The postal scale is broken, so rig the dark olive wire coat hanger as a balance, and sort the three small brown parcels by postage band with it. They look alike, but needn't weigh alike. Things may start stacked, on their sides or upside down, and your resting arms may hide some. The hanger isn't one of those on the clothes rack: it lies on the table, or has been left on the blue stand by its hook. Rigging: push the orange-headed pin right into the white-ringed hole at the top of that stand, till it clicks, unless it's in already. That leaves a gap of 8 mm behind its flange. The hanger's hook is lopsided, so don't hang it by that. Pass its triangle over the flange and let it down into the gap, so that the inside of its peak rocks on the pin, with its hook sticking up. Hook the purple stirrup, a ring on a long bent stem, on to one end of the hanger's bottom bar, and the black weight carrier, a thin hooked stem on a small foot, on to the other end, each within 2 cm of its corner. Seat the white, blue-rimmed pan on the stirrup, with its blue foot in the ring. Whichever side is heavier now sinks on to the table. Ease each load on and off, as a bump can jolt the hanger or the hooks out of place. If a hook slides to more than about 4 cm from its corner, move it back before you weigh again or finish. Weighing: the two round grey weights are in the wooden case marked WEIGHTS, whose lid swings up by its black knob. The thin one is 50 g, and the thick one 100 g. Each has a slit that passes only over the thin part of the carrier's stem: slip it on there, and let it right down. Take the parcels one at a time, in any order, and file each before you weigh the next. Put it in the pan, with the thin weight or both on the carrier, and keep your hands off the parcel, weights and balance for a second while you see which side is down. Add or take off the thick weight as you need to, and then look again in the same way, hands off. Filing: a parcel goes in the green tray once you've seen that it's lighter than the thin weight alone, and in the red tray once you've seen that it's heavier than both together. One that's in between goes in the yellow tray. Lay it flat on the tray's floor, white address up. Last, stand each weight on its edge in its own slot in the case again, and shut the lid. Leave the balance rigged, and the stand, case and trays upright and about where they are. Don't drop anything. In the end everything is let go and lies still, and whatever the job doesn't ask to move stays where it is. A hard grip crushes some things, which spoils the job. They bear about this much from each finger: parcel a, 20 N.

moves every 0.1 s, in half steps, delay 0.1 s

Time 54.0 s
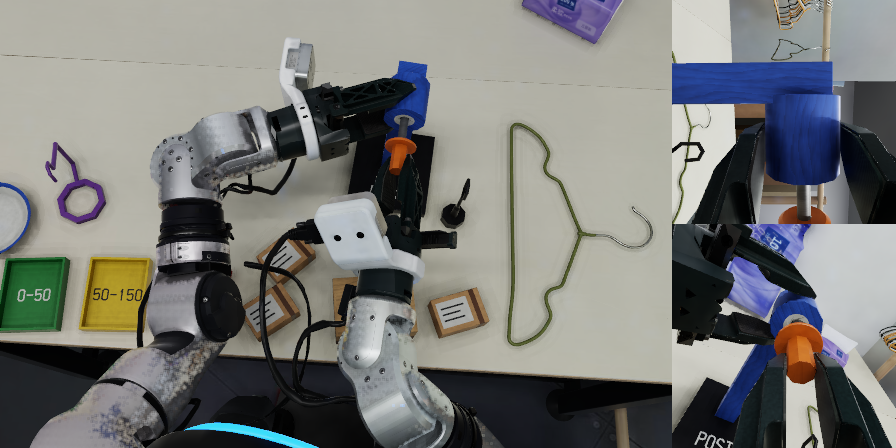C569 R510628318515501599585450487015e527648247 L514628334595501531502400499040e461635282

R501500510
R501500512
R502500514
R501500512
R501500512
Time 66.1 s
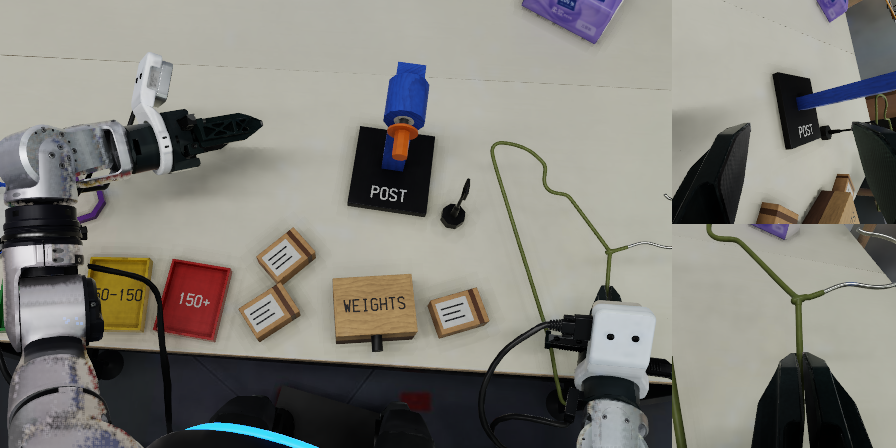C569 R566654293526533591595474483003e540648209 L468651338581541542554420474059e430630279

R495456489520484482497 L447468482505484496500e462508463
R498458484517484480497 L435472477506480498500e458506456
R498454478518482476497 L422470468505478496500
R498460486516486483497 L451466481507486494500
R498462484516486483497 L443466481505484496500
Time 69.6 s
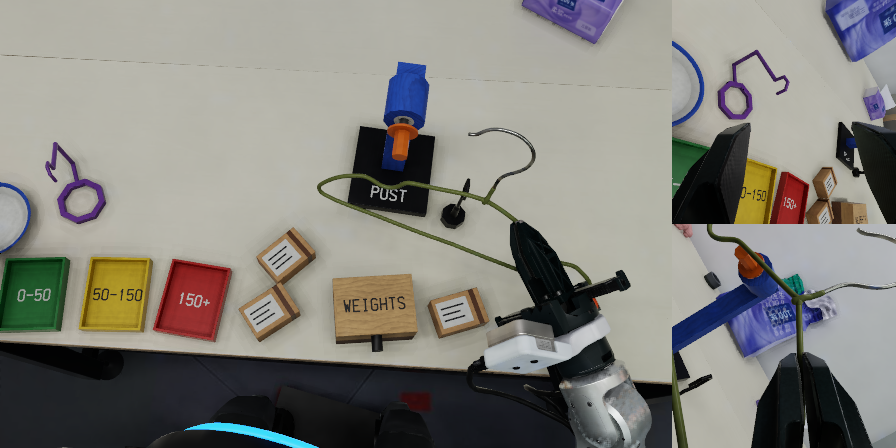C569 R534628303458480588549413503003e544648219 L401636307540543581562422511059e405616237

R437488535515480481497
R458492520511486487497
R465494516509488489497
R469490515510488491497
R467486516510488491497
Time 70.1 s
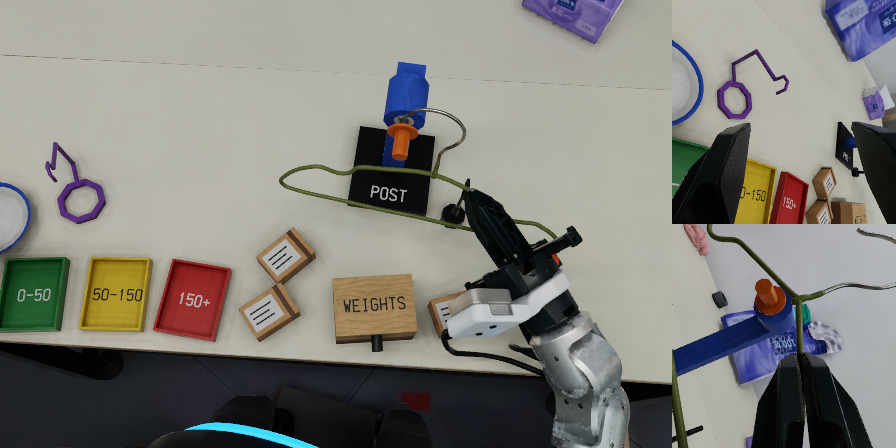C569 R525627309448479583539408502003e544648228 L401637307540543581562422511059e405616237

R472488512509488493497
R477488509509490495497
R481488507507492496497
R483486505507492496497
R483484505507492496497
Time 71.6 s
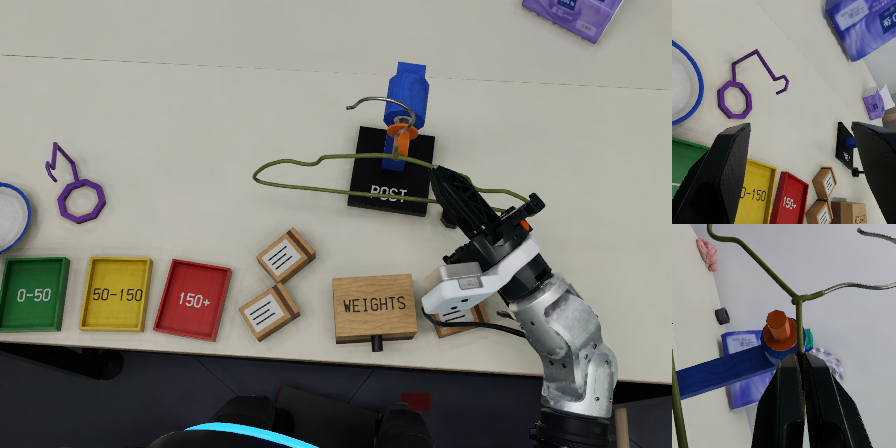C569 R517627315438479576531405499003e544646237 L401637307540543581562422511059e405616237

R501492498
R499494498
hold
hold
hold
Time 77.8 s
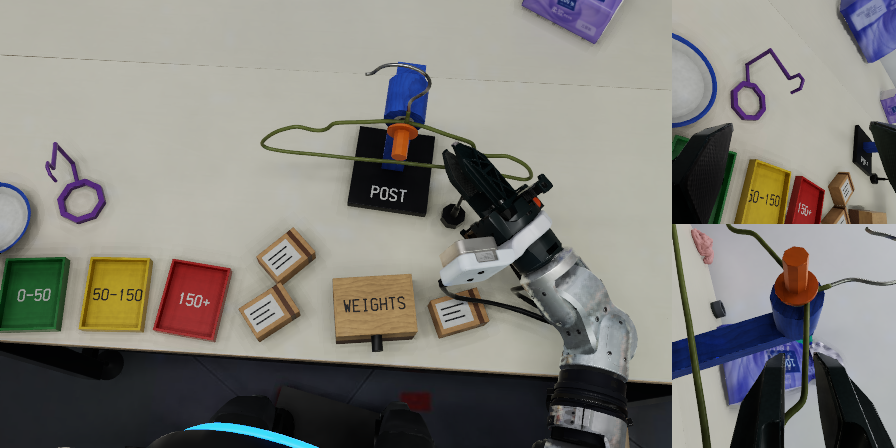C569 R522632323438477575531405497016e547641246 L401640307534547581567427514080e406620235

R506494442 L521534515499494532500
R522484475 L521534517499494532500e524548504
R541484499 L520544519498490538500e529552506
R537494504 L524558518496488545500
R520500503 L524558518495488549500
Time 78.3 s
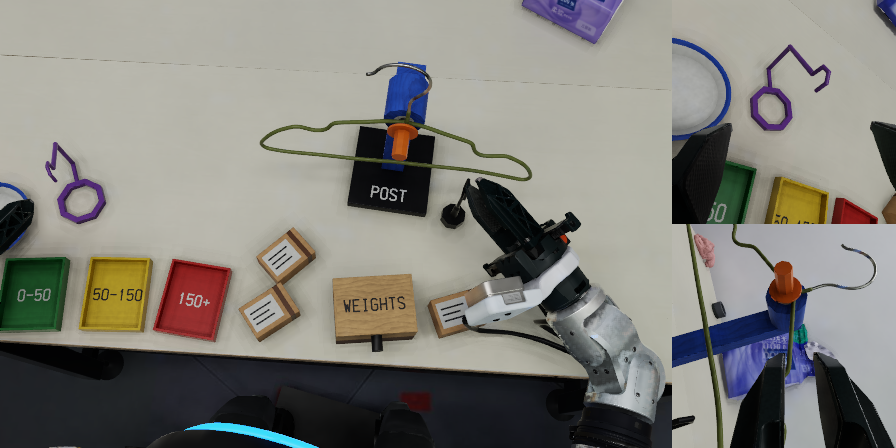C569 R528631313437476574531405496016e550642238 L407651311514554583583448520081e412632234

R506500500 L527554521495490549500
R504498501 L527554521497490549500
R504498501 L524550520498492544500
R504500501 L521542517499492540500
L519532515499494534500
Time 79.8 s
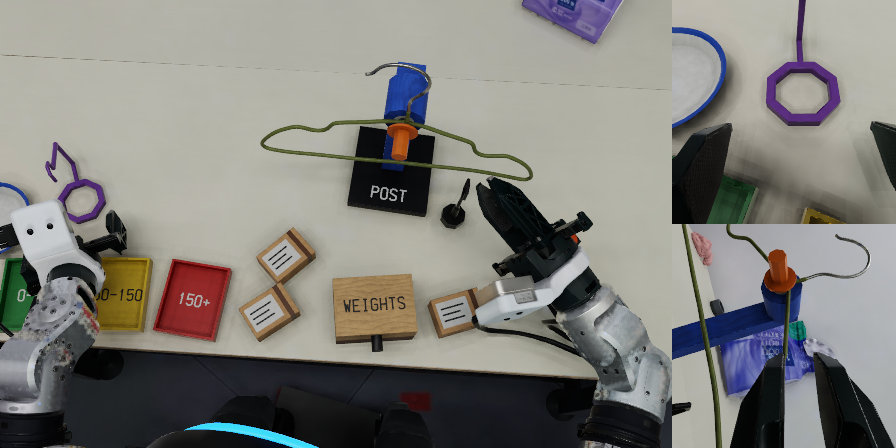C569 R530631313438475574532405496016e551641238 L415671318472555579594500534081e424646237

L507498504
L507498504
L507496504
L505496505
L505494505
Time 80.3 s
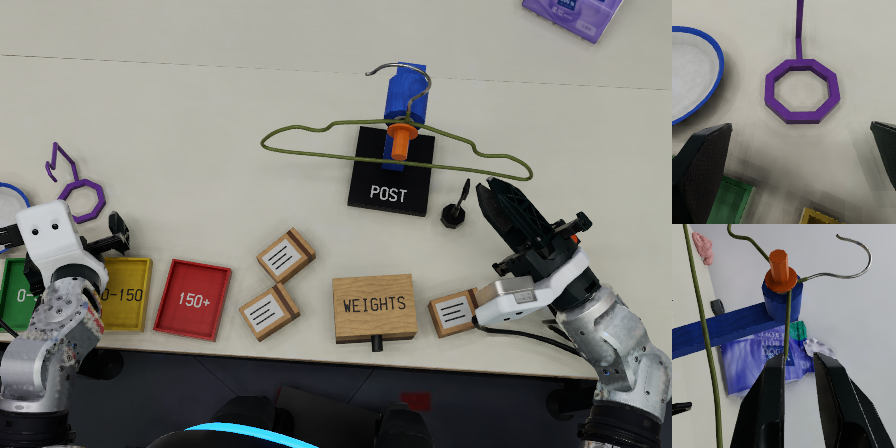C569 R530631313438476574532405496016e551641238 L415672318471554579594501534081e425646237

L505494503
L504496501
hold
hold
hold
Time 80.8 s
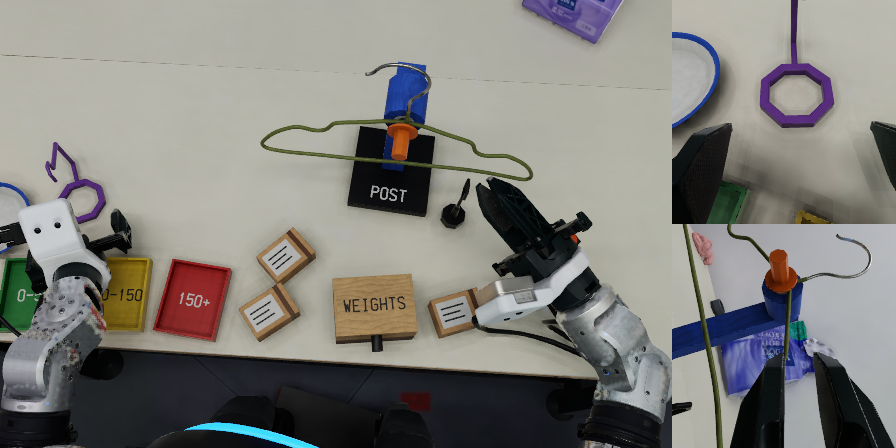C569 R530631313438476574532405496016e551641238 L416671318471553580594501533081e425646237

hold
L493510512
L490516524
L487522529
L487518520
L488514516
L490510515
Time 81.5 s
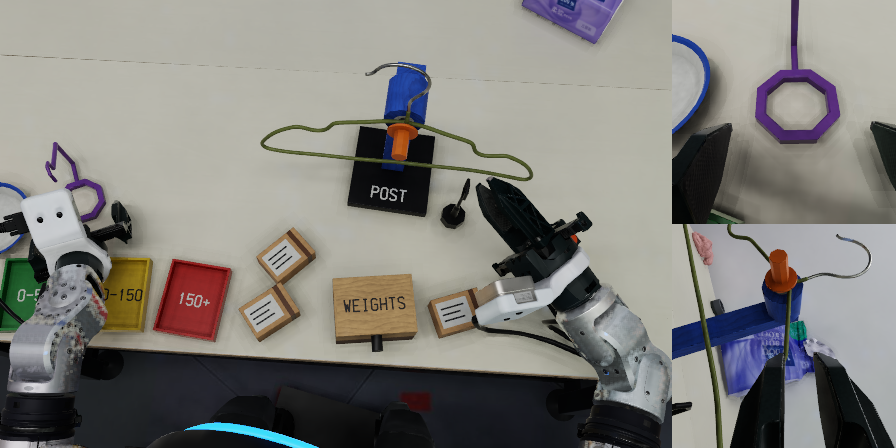C569 R530631313438476574532405496016e551641238 L414674322471554579594501533081e425647241

L492510517
L492510515
L492508515
L492506515
L495504510
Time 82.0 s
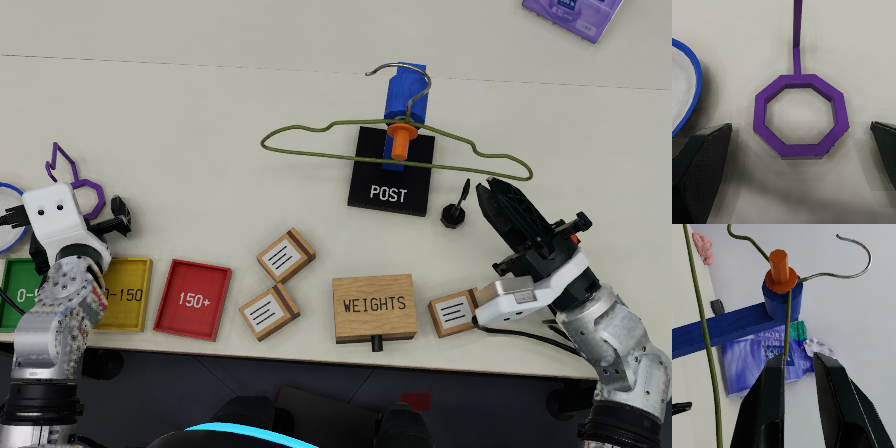C569 R530631313438476574532405496016e551641238 L413676325471554579594501533081e426647243

L495502505
L497498503500498500492
L497498503500498500492
L499498502500498500484
L499498502502500499484
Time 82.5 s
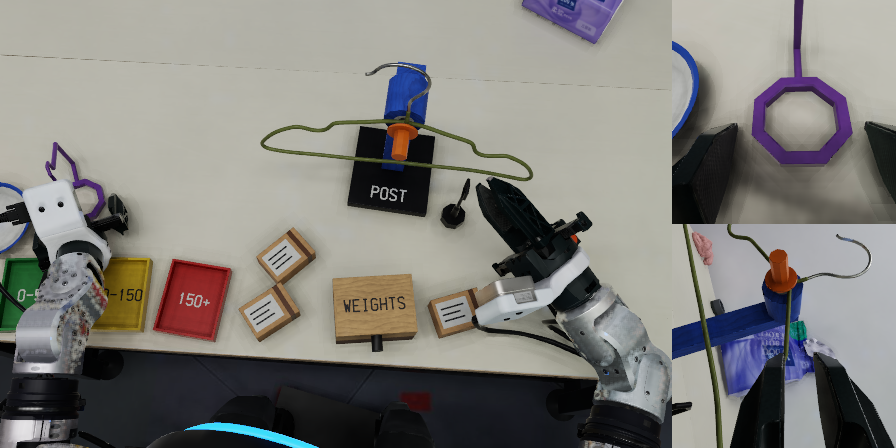C569 R530631313438476574532405496016e551641238 L413676326471554579594502534072e426647244

L498498501502500499484
L500498500502500499484
L498500501500500500484
L500500500500500500484
L500500500500500500492
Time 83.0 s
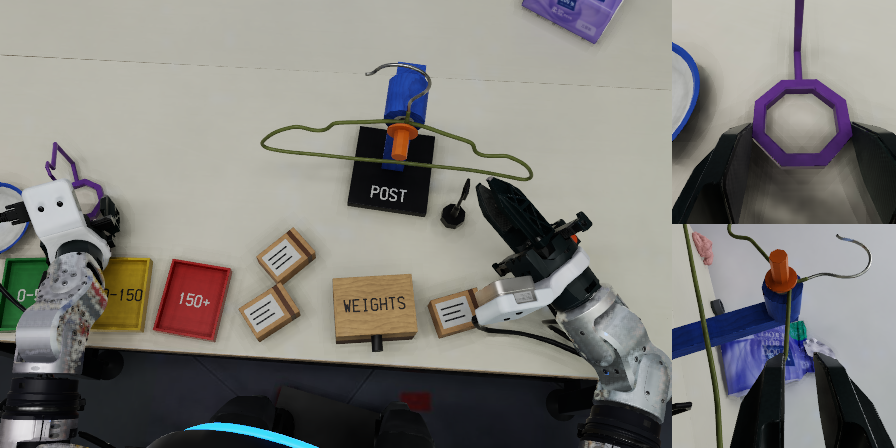C569 R530631313438476574532405496016e551641238 L413676326471553579594501534056e426647244

L500500500500500500492
L500500500500500500492
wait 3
R502510487490510501500 L502474499
R507522475478520502500 L504446501
R510518468476524505500 L537446506499508498490
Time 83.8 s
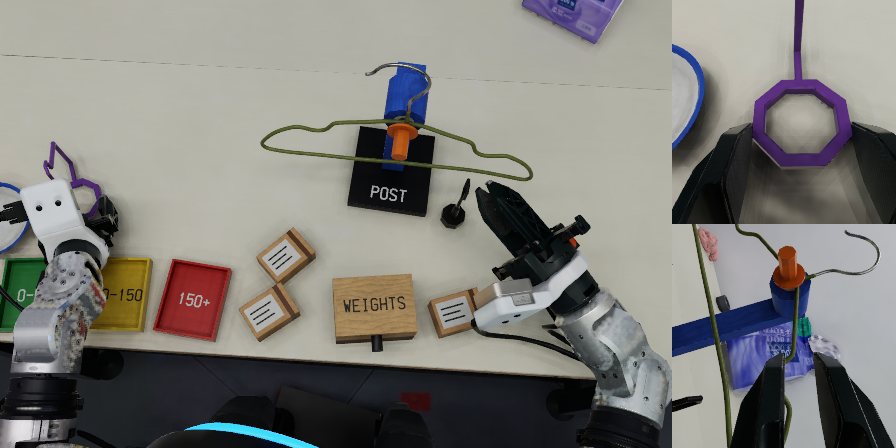C569 R530634312440480577531405499016e551642236 L412674326470553579594502534056e426647245

R507506475481522506500 L566464512497516497490
R508506477485520504500 L583482514495520497490
R508510477485518504500 L589492514495522497490
R508512477482518503500 L591496513497522497490
R507514475482518503500 L593496513497522497490
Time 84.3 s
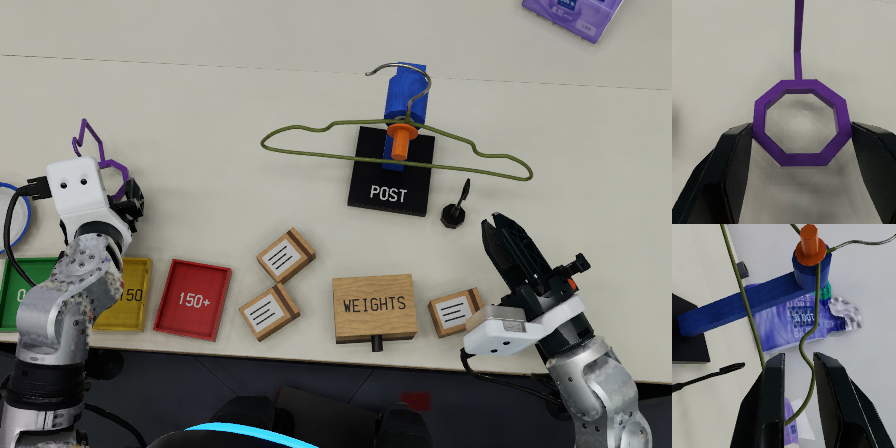C569 R532638307452491587533406508016e548646223 L423667329478554581597502526056e426647249

R503508482487514504500 L569498507498518499490
R503510482488514503500 L569496507498518499490
R505516480485514504500 L576496510500520500490
R507522473480518504500 L594492515499522498490
R505516480485512500500 L567496508500516500490
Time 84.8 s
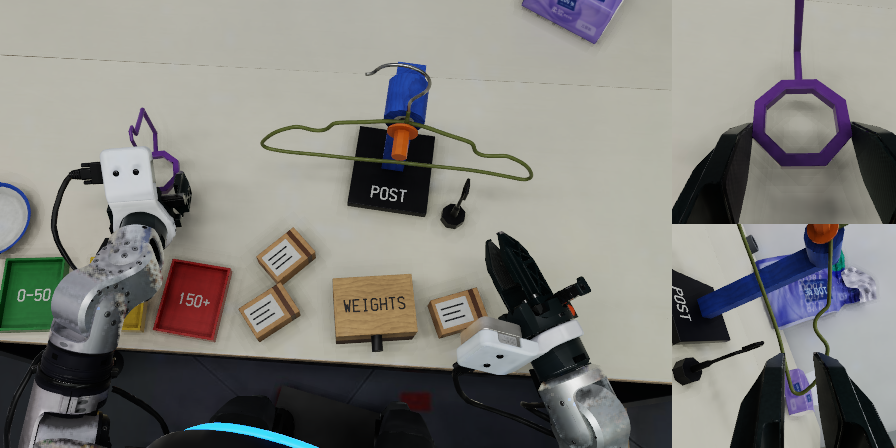C569 R534641302464501593537408516016e544648214 L441666332490555583599501511056e430648254

R503514480485514500500 L567496508500516500490
R504520478484514501500 L572498511501518502490
R505524474480518502500 L590494516502522501490
R505518480485512500500 L563498509501516504490
R501508489494508500500 L564498507503516503490
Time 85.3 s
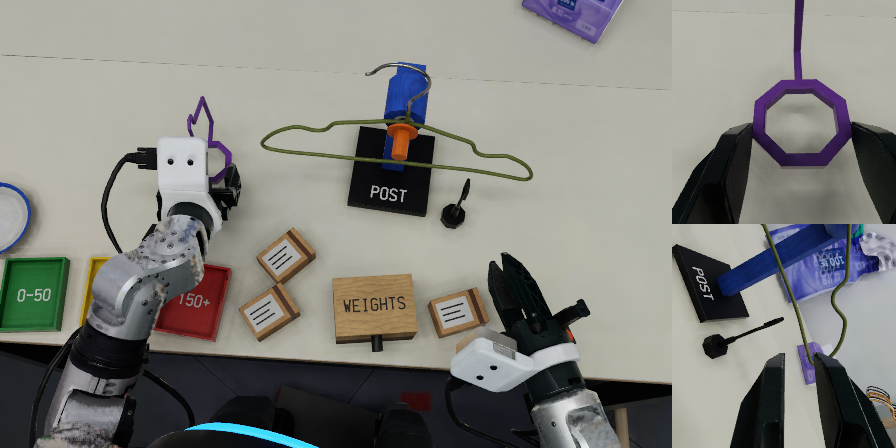C569 R535644298474512596540411522016e540648209 L456665335501554584600500498056e435649260

R498506494 L573496508503516503490
R496506495 L587494513504520501490
R496506493 L560496508502514501490
R496506495 L552500500502508501490
R497504497 L551500496
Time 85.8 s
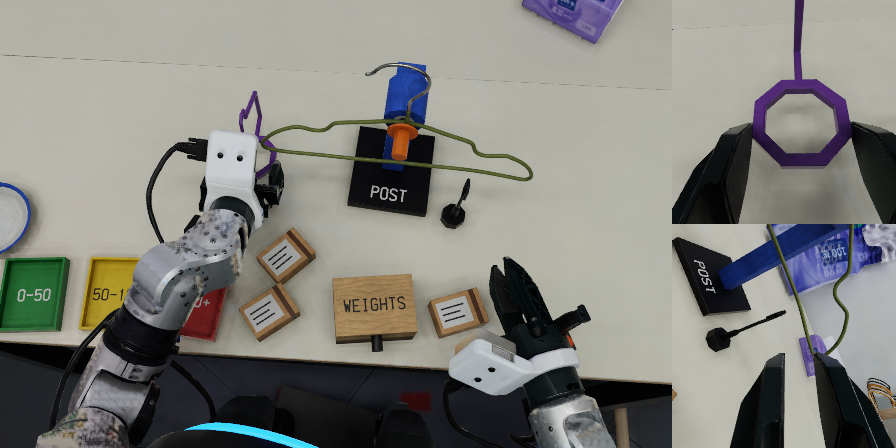C569 R536645297476513596540411522016e539648208 L468664336509553584599502489056e440649263

R498502499 L553498497
L533496499
L530496498
L529496498
L533496499
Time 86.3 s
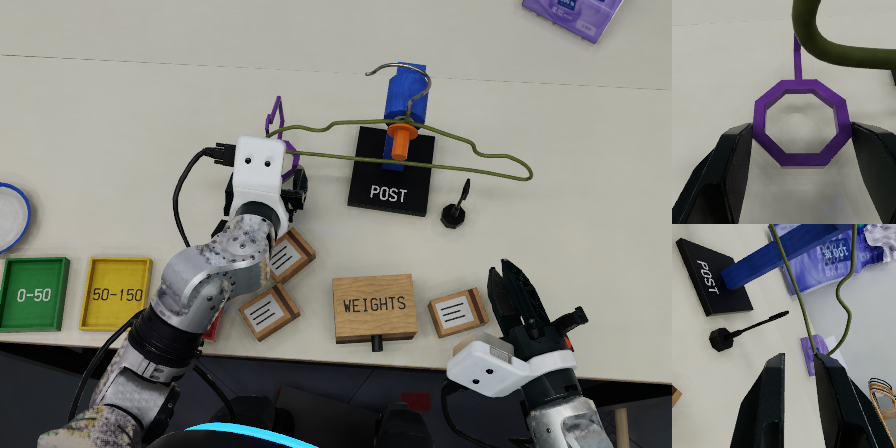C569 R535645297476514596541411523016e538648207 L476665335509553584599502488056e445650264

L529494500
L529494500
L529494498
L529494498
L525492499
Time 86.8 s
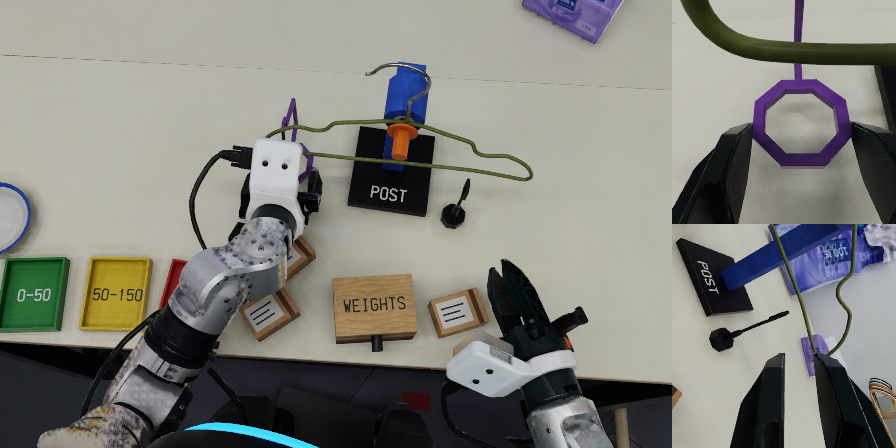C569 R535645297476514596541411523016e538648207 L480666335509553584599502488056e448650264

L519492501
L515492500
L513492501
L513492501
L513492501
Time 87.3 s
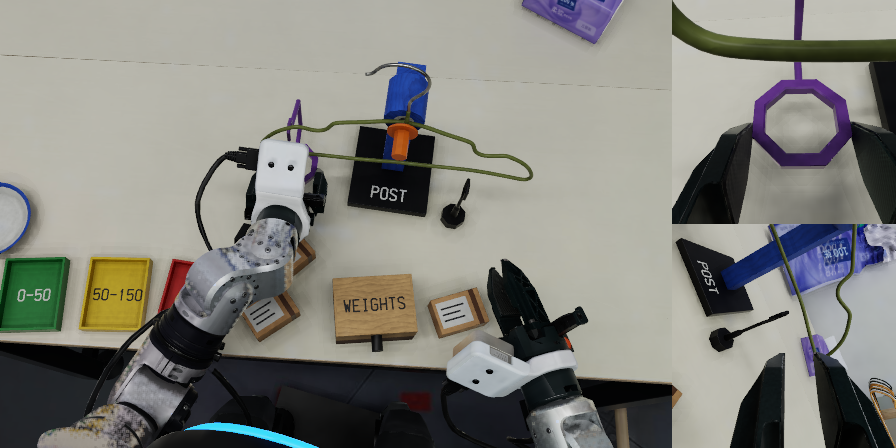C569 R535645297476514596541411523016e538648207 L481666334509553584599502488056e449650264

L511494501
L506496500
L504498501
hold
hold
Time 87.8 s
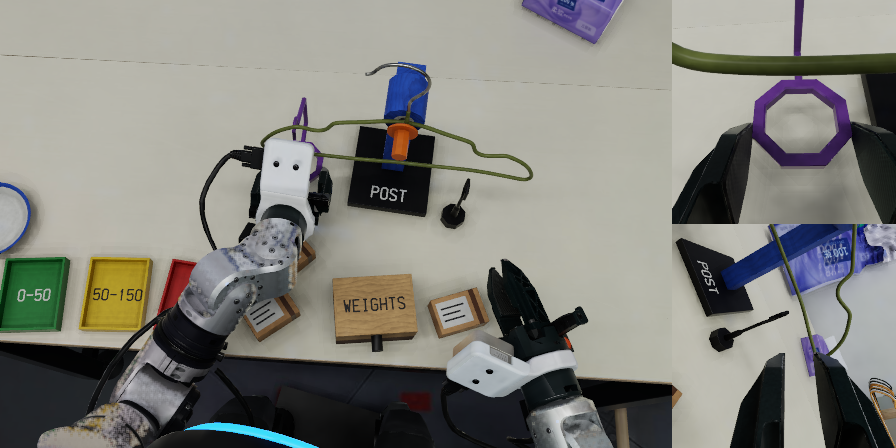C569 R535645297476514596541411523016e538648207 L482665335510552585599502487056e449650264

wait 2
L495496489498498501490
L491490477496496499490
L492492465
L495496460
L496512470
L498522484
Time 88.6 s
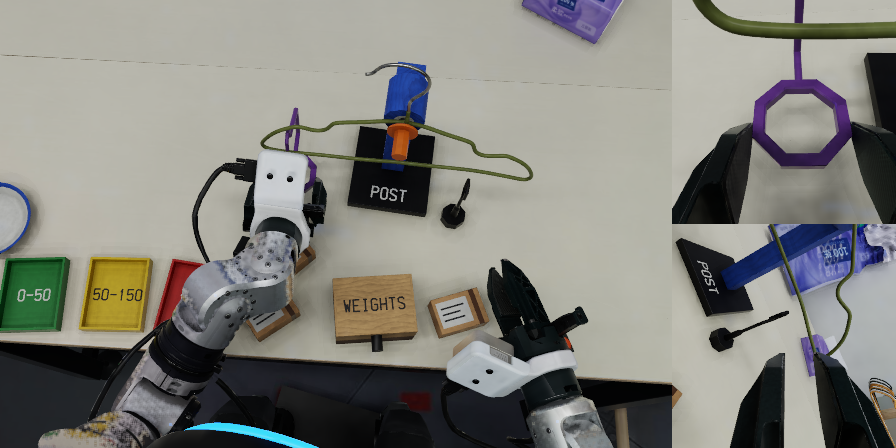C569 R535645297476514596541411523016e538648207 L480664330507553584599502490056e449651261

L490528495
L478528502
L474528505
L478526504
L490526503
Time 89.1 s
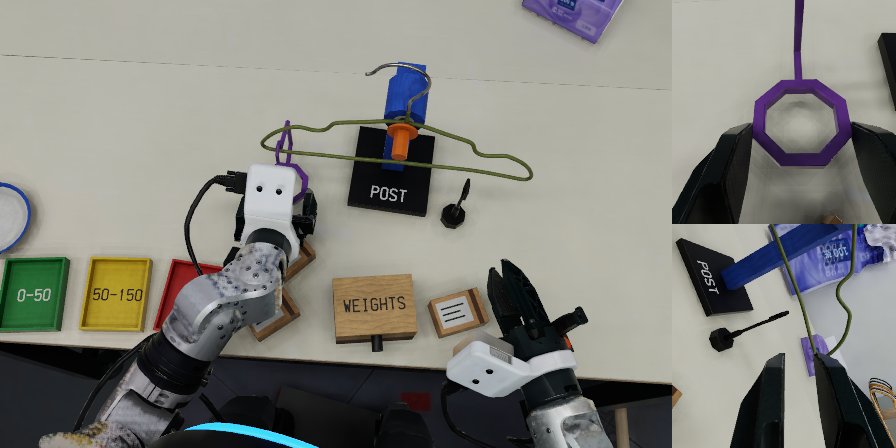C569 R535645297476514596541411523016e538648207 L477669329509553584599501489056e445652258

L501524498
L510522497
L505516496
L505516496
L505516496
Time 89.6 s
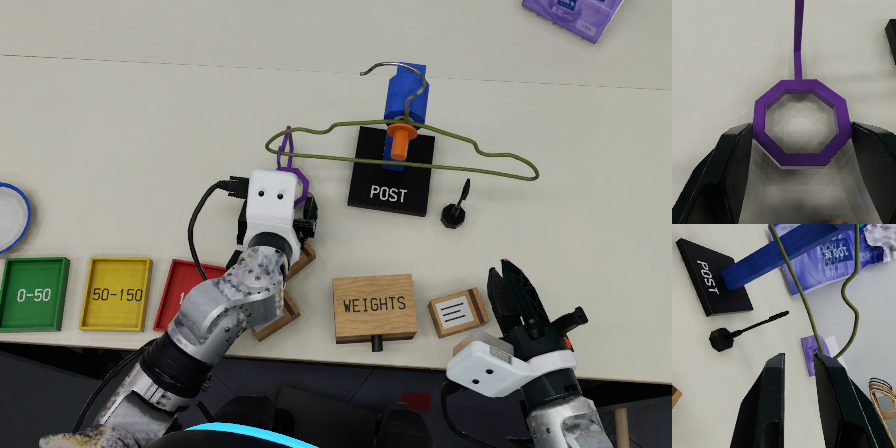C569 R535645297476514596541411523016e538648207 L478672329509553584599501489056e445652257

L507518496
L507518494
L505514495
L501510496
L501506496500502500514
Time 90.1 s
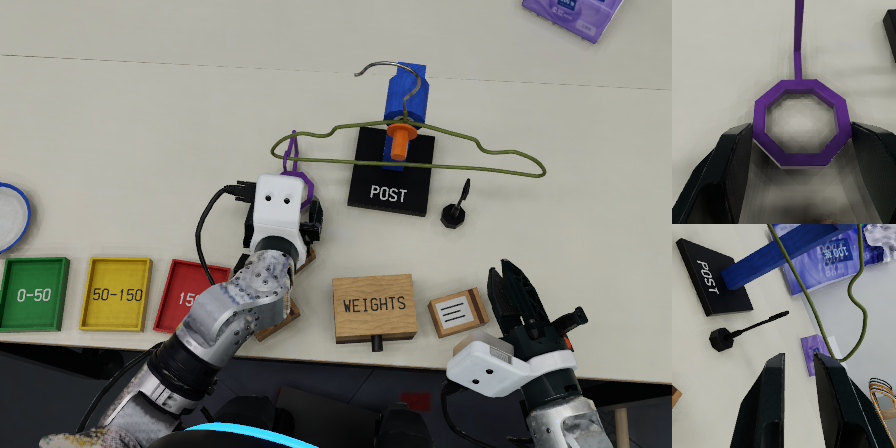C569 R535645297476514596541411523016e538648207 L479675329508553584599501489056e446652257

L499506496498502501514
L499506496498500501511
L498508494
L499508496
L499506496
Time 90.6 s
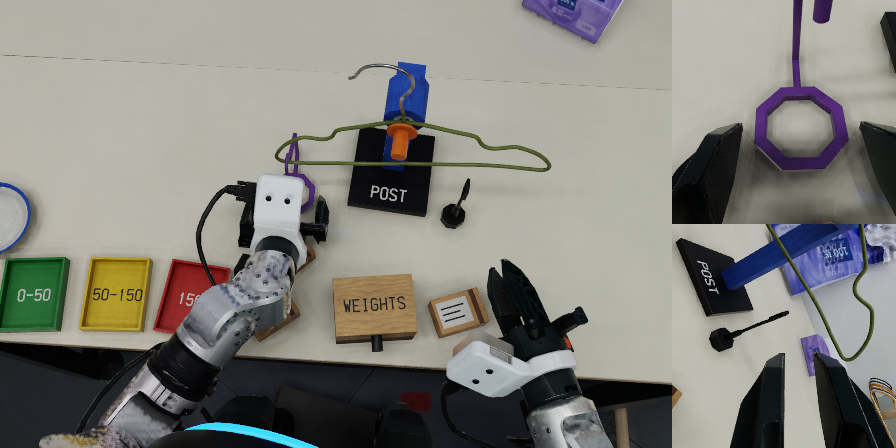C569 R535645297476514596541411523016e538648207 L480675329509552585599501489069e446652257

L499506496
L497506497
L499506496
L499506496
L499506496
L499506496
L499506496
L497506497
L497506497
L495490476
L494474456
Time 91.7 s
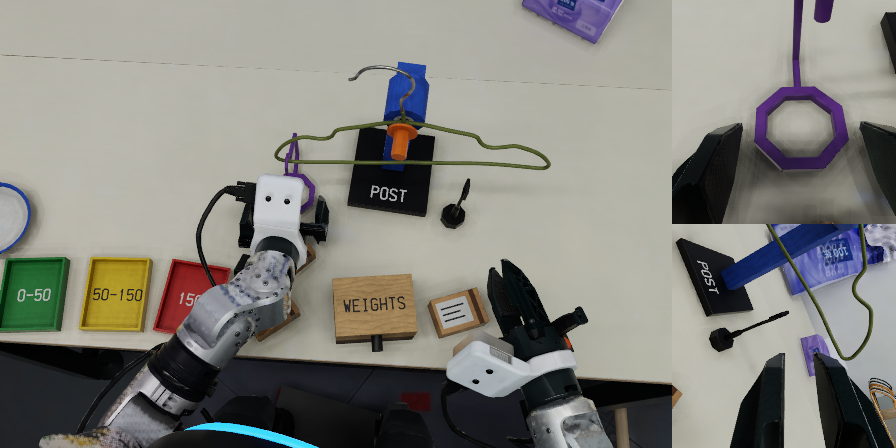C569 R535645297476514596541411523016e538648207 L479675329509553585599501489069e445652257

L476450451500506508492
L463422465505514511492
L437414476504522522484
L423416476501526527484
L417436480500526529484
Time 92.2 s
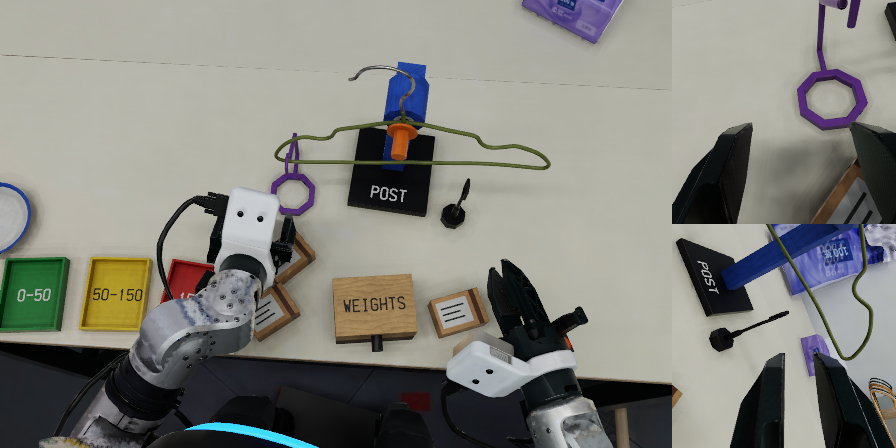C569 R535645297476514596541411523016e538648207 L470665320508555583597514481053e438651254

L422452483499526527484
L449472490501518516484
L449480490501518516484e418444490
L443486489501520518484e407424474
L450482493502516516489
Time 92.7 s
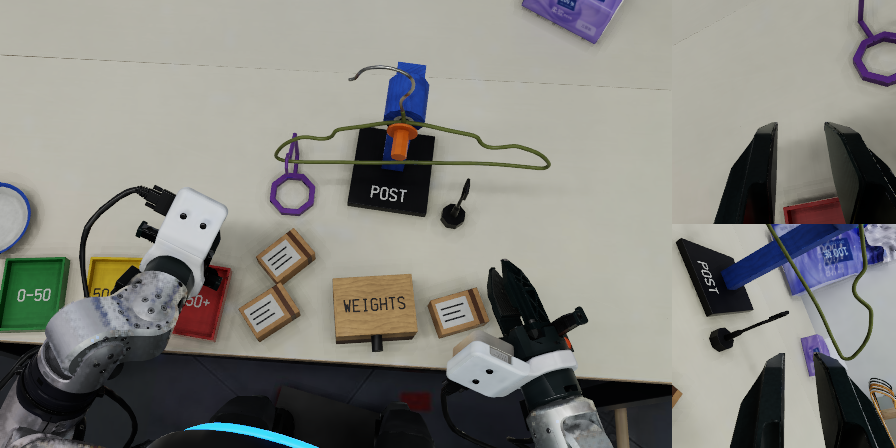C569 R535645297476514596541411523016e538648207 L453659316509560579588533465024e423643254

L458478498505518511495
L442476500507518519500
L443476504510514520500
L449468510513518517500
L440468509510520520500e471422456
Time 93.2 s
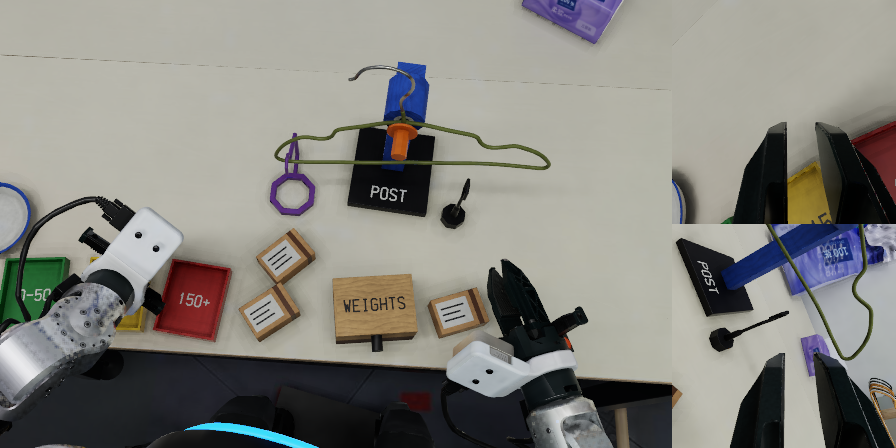C569 R535645297476514596541411523016e538648207 L441660311511566575576543451017e408626245

L443468510510518522500
L445462518514520521500
L437466514515522523500
L441470513512518521500
L442464517515520523500
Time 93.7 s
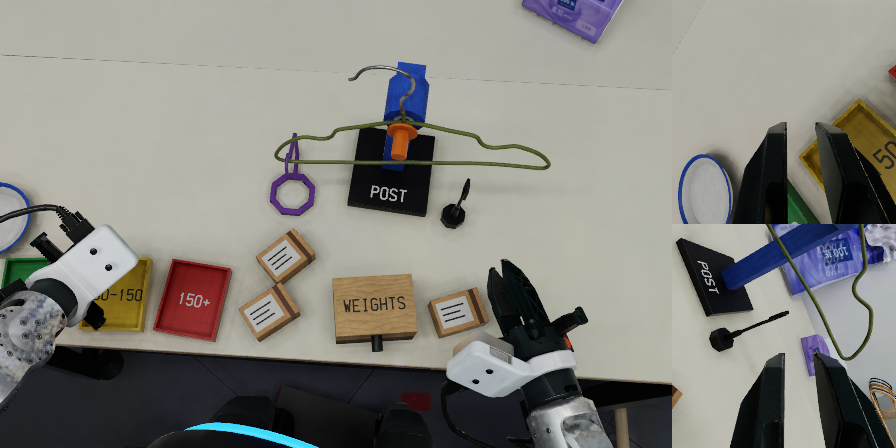C569 R535645297476514596541411523016e538648207 L429661308510569571563551441017e405614237

L434468509512524526500
L441476504509518524500
L440472507510522526500
L433476505506524529500
L438480503505520526500
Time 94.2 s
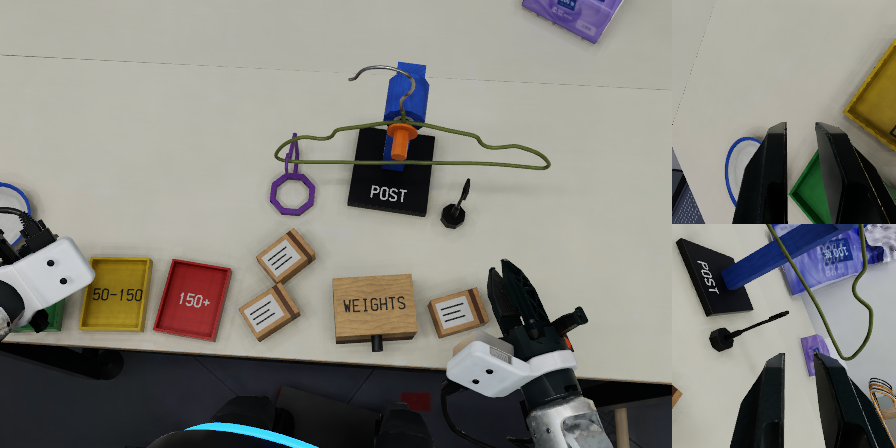C569 R535645297476514596541411523016e538648207 L418658307510569572546561435017e405609230

L438482501505520526500
L430488497506522527500
L441488498505516524500
L441500498505518524500
L439510497503518524500
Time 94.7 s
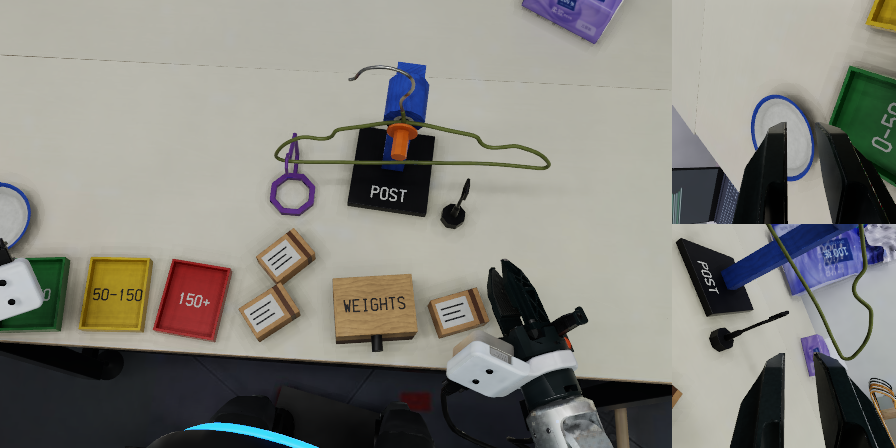C569 R535645297476514596541411523016e538648207 L403658305508570571522568430017e405607228

L431518493501520525500
L444520493502516520500
L455516496502512516500
L463514496501510512500
L470510498501508510500
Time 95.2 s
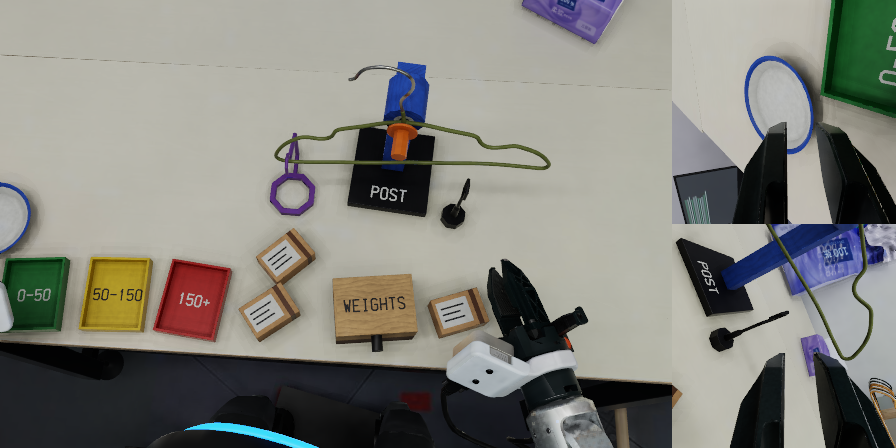C569 R535645297476514596541411523016e538648207 L393664303506571570504570428017e405609232

L475506499503506510500
L477504500502504508500
L480500502502504508500
L480500504502504506500
L480498504504504505500
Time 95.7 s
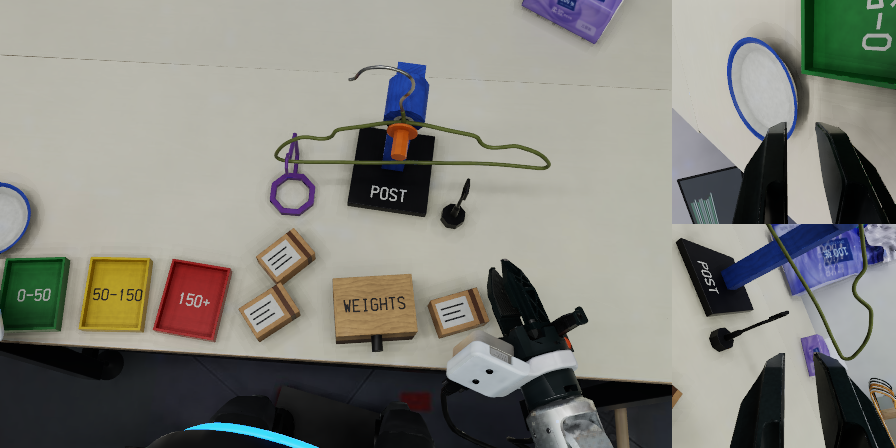C569 R535645297476514596541411523016e538648207 L389667302505572569497569428017e405610234

L482498503504504505500
L486494502
L491490505
L494488508
L495486510
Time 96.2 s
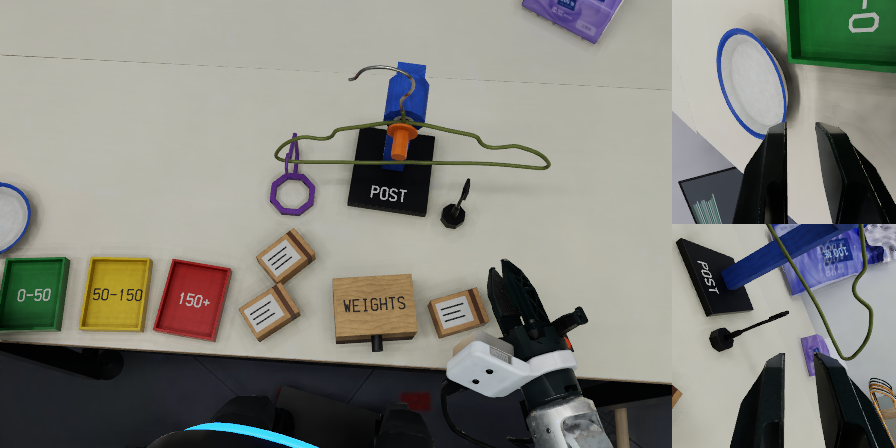C569 R535645297476514596541411523016e538648207 L387669301505573569494569428017e405611236

L495486510
L494488508
L497490505
L499494502
L501496502
